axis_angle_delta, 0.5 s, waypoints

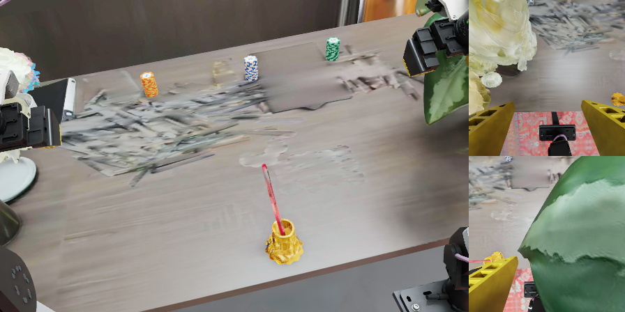R 271 -354 307, 45 0 -89, -1 -100 0, 94. L 273 357 307, 45 0 -90, 0 -100 -1, 94. Camera -242 72 701, 71 -7 -70, -19 -98 -9

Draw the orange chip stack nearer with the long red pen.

left position: 3.6 -8.4 -0.8; rotation: -0.39 0.21 -0.90 15.8; gripper: 8.0
